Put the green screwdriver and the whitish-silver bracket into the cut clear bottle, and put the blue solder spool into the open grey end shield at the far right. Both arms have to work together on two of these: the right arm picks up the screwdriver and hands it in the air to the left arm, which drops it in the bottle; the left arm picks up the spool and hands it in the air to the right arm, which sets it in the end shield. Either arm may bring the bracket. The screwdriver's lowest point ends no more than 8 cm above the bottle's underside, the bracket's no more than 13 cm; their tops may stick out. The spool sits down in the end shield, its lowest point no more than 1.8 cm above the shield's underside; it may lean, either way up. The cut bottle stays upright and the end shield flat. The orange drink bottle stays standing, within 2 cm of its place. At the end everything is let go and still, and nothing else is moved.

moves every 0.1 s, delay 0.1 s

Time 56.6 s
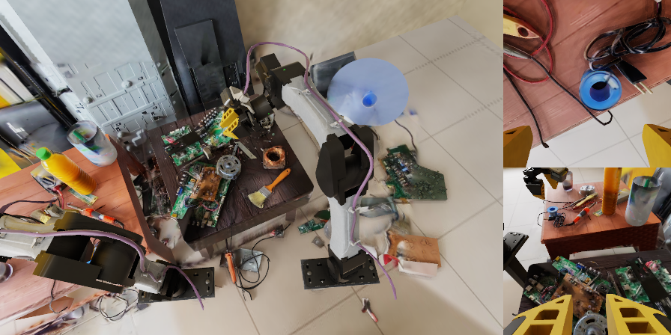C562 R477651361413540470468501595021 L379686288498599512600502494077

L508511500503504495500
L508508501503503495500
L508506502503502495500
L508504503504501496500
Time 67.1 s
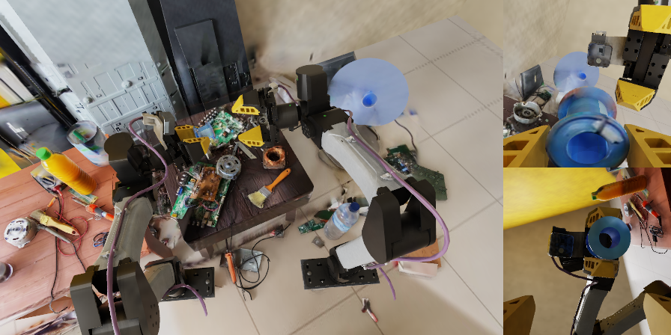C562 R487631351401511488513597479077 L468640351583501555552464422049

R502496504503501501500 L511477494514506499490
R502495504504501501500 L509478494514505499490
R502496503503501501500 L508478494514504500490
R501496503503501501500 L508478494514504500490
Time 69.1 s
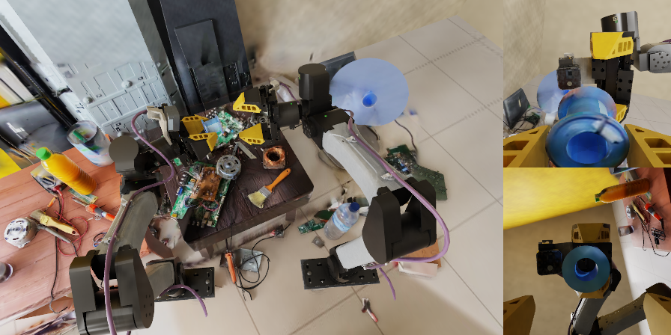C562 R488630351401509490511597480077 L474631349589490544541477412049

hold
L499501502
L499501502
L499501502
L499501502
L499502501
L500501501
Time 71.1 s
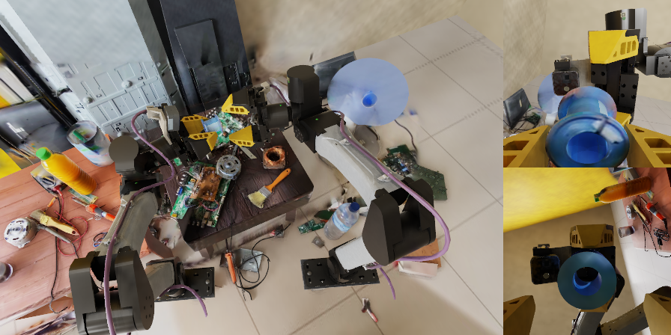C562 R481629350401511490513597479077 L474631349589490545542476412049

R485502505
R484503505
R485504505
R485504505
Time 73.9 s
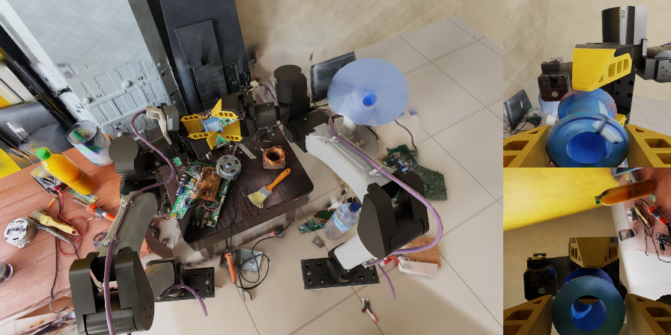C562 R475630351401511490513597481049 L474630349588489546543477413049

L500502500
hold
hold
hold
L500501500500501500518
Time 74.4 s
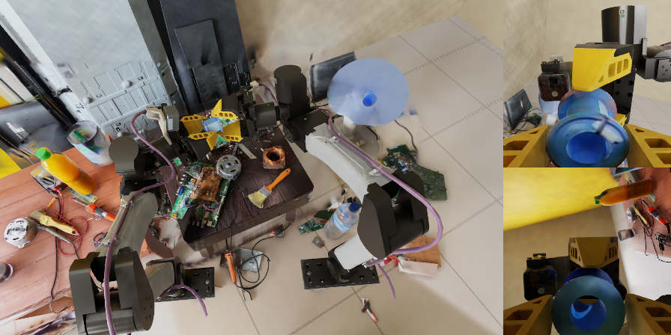C562 R475630350401512490513597481049 L474630349588489546543477413049

L500501500500501500518
L500501500500501500517
hold
R502499501497500500490 L500501503
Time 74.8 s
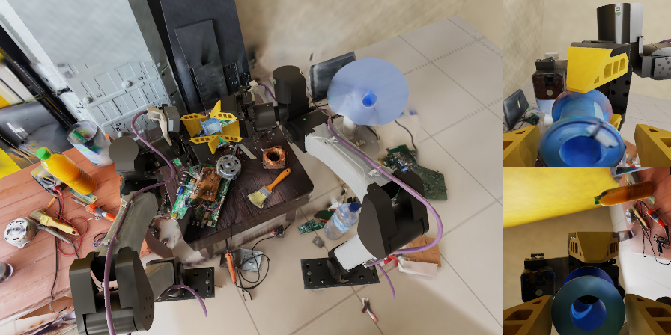C562 R474630350401512490513598484049 L475630348589490544541477412066

R502500501497500500490 L499500502
R511502507499501498490 L497500501
R520505514501502496490 L494500499
R524513523506504492490 L490501496
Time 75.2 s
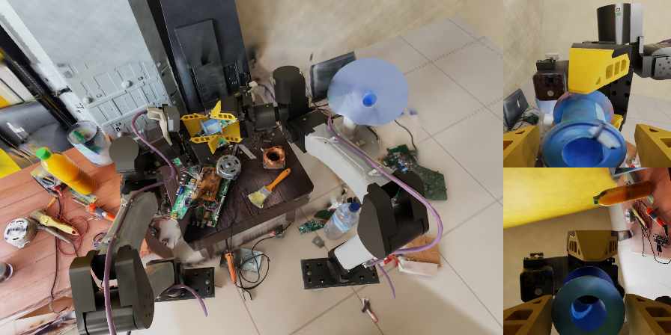C562 R475631351401513491514597483049 L475631348589489544541477412066

R524519530510505489490 L486502495
R517522525510504489490 L487502495
R514531526511504486490 L488501493
R514534528512504484490 L487501492
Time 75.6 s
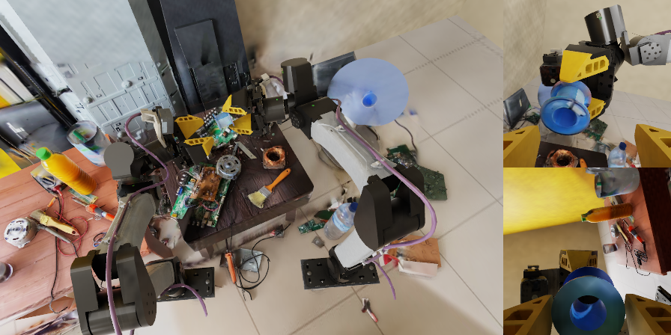C562 R481635358403522498522597490049 L471631347589489545541477412066

R511526525511503486490 L489501494
R514528527512503484490 L493500496
R516530528513503482490 L497500497
R513523523511502486490 L498500499
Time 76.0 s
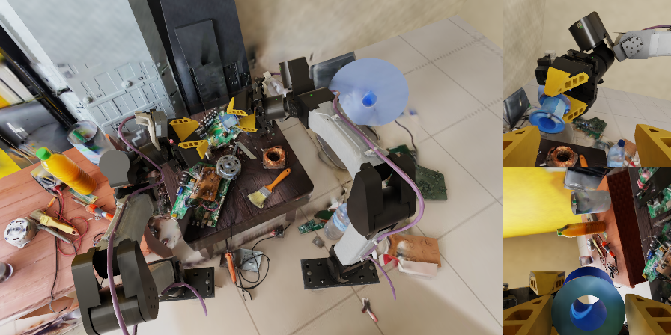C562 R484644366407536504536593499049 L469631345589489544541477411066

R516526524511501484490 L497501500
R518528526512500481490 L497502501
R520530532514499478490 L497502501
R523533533514499476490 L498501501
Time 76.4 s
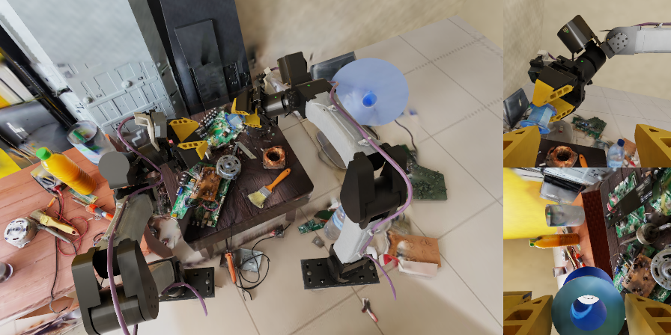C562 R487651374414550510551585510049 L468631345589489544541477411066

R525536531513498475490
R525536530513497475490
R525535531513496474490
R525535531512495474490
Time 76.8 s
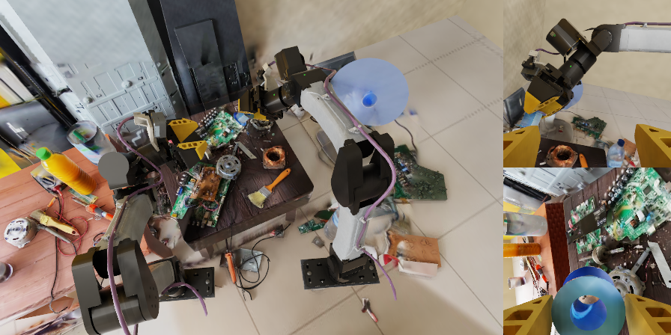C562 R492660383427567517569569522049 L468631345589489544541477412066

R526534531512494474490
R527534531511494474490
R528534530511494473490
R528533531510494473490
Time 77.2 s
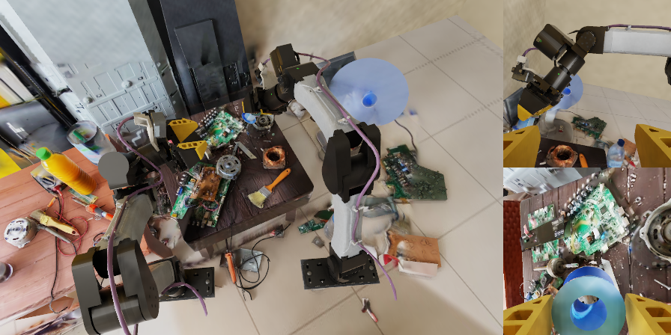C562 R497670393444579523581547534049 L468631345589489544541477412066

R528532529510494474490
R525529526508494476490
R523525521506495479490
R519522517505496483490
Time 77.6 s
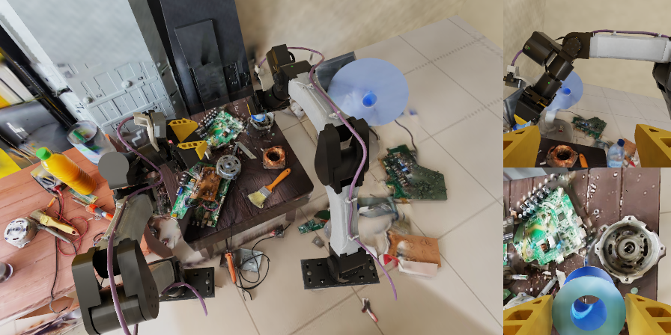C562 R503678401462588529587524543049 L468631345589489544541477412066

R515519512504497486490
R512518510503497488490
R510517509502498490490
R509517510502499492490
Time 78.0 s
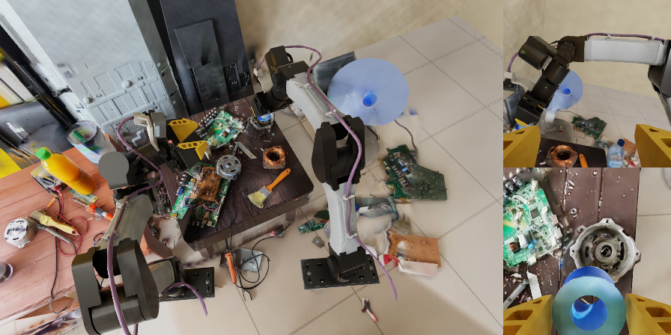C562 R506682404471590532587511547049 L468631345589489544541477412066

R508515510503499493490
R507513511503499494490
R506514511503499494490
R505514510502499495490
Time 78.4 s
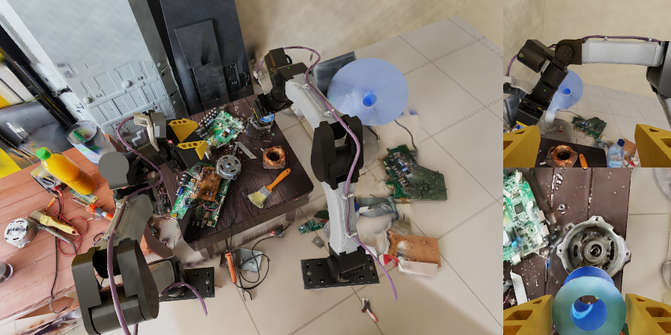C562 R508684405476591533587505549049 L468631345589489544541477412066

R503513509502500496490
R502510508502500497490
R501508507
R501508506
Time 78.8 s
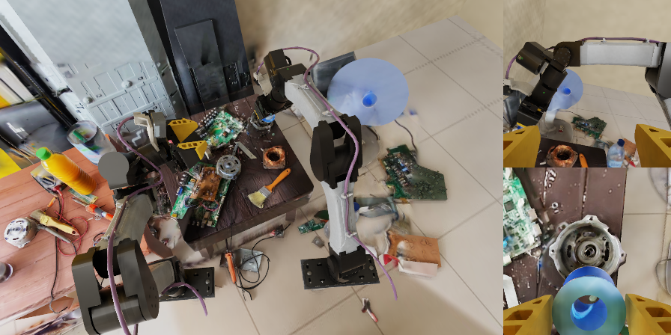C562 R509686406479592534587502549049 L468631345589489544541477412066

R500508506
R500508504
R500507502
R500503501
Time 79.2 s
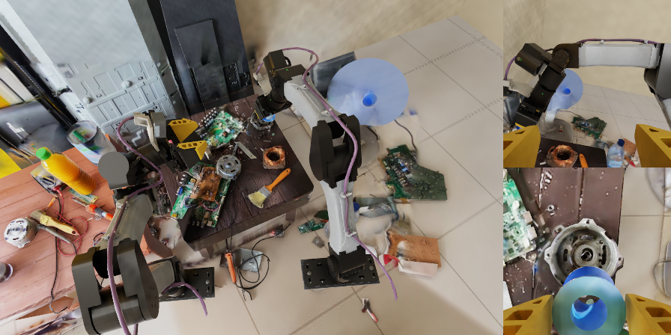C562 R509687407480592535587501549049 L468631345589489544541477412066

hold
hold
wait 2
R494503504
R489504510499499500490
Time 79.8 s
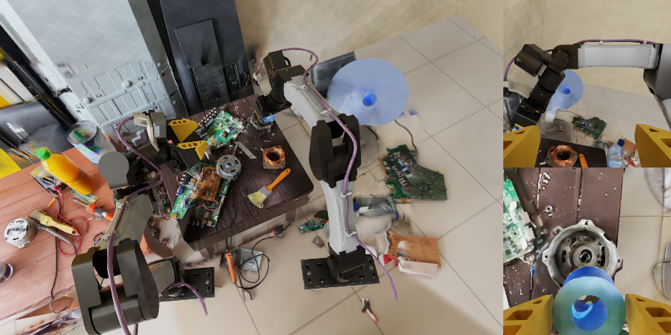C562 R509688408480592535587500549049 L468631345589489544541477412066

R485512514
R487514511
R492512503
R496509502
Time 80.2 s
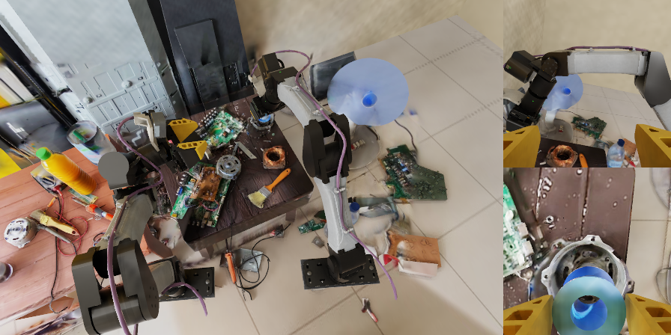C562 R505694411480592534586500550049 L468631345589489544541477412066

R498506504
R498506504502501502490
R499508502
R500509500
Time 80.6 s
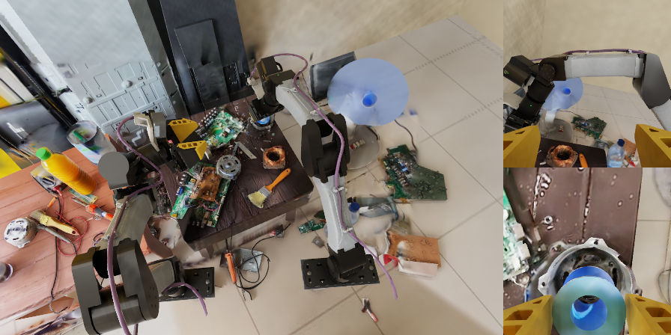C562 R505697412480592534586500551049 L468631345589489544541477412066

R499505502
R499506502
R499504501
R500506500
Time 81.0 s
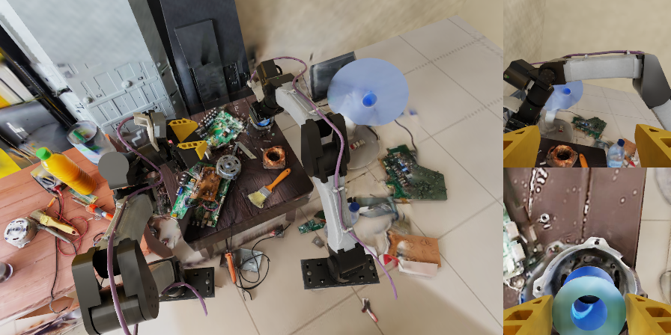C562 R505699412480592534586500551049 L468631345589489544541477412066

R500506500
R500505500
R500503500
R500502500
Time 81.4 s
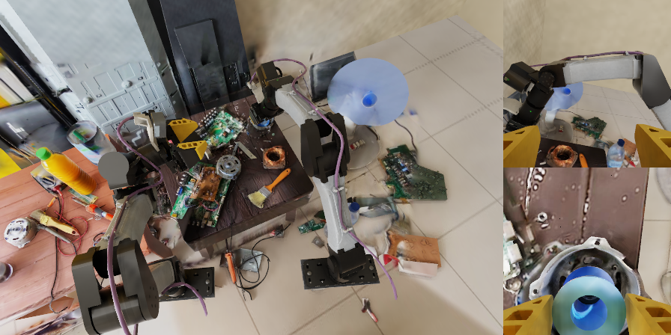C562 R505701412480592535586500551049 L468631345589489544541477412066

R500502499
R500502499
R500502499
R500502499
R500502499
R501502499
R501502499
R501502499
R501502499
R501502499
R501502498
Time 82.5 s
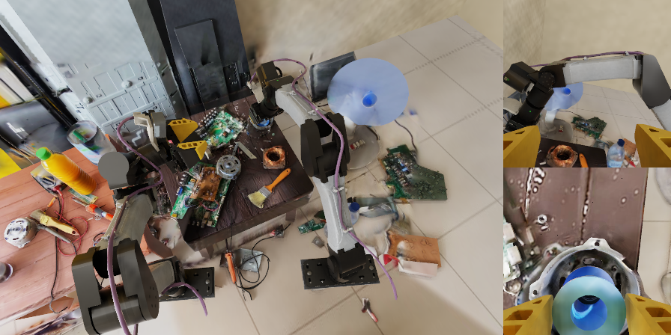C562 R505701412479591535586500550049 L468631345589489544541477412066

R501502498
R501502498
R501502498499500500514
R500502498499500500509
R500502498499500500508
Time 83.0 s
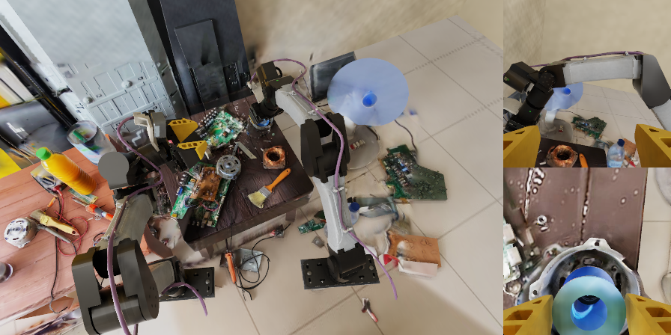C562 R505701412479591535587500550054 L468631345589489544541477412066

R499498500
R500497501
R500497501
R499497501
R499490500
R499484500
R501471498
R503459495
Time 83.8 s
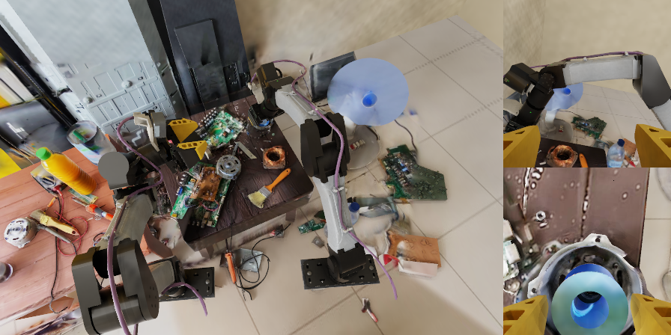C562 R505701412480592535587500550058 L468631345589489544541477412066

R506454488
R508449482
R511444476
R513436475
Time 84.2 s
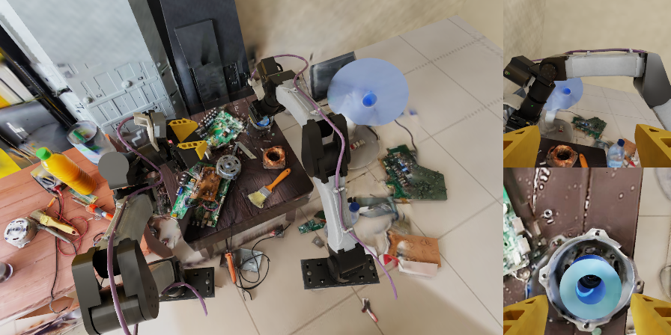C562 R506695410481593532587501550058 L468631345589489544541477412066

R510445480503499501500
R509463484
R507482488
R507491490
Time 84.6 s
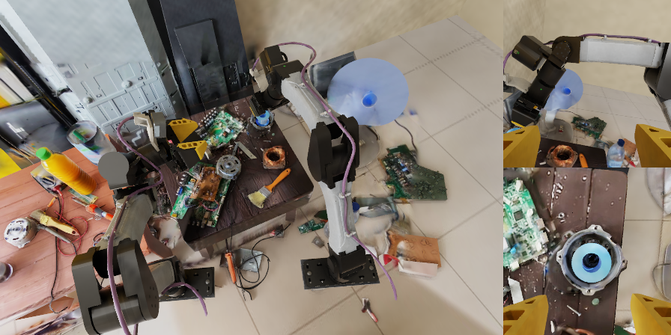C562 R507682407479591536587500550058 L468631345589489544541477412066

R506490491
R506490492
R505489493
R504489495
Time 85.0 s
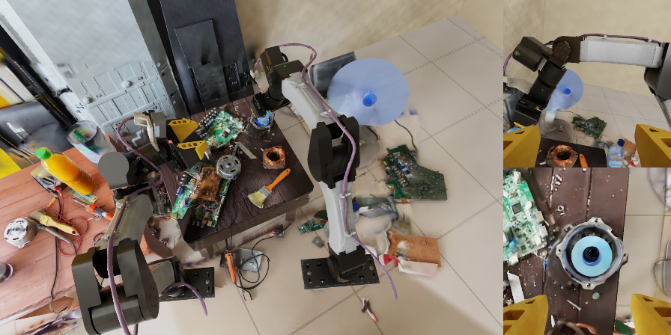C562 R508683405480592533587501550058 L468631345589489544541477412066

R501489498
R500493499
hold
hold
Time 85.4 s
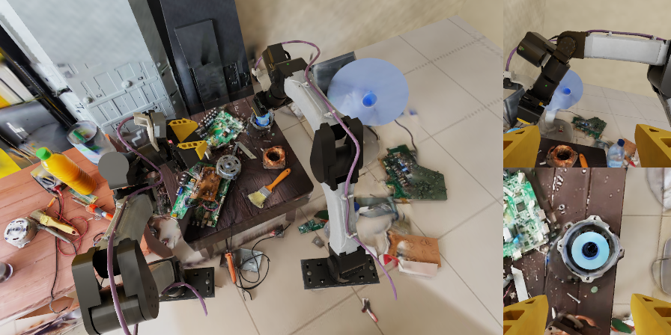C562 R509680404480592534586501550058 L468631345589489544541477412066

R499502501
hold
hold
hold
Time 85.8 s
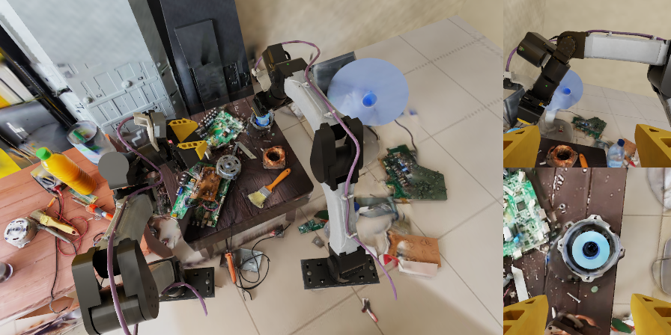C562 R509680404479592534586501550058 L468631345589489544541477412066

hold
hold
hold
hold
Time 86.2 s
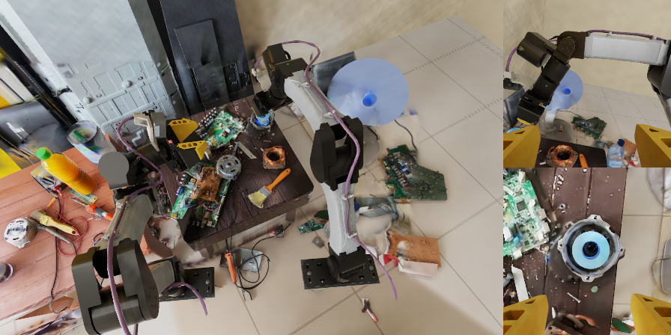C562 R509680404479592534586501550058 L468631345589489544541477412066

hold
hold
hold
hold
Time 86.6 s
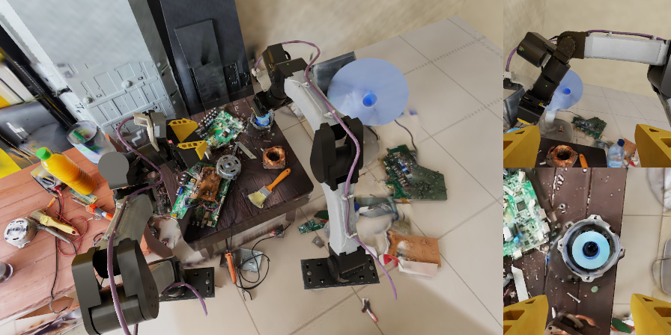C562 R509680404479592534586501550058 L468631345589489544541477412066

done
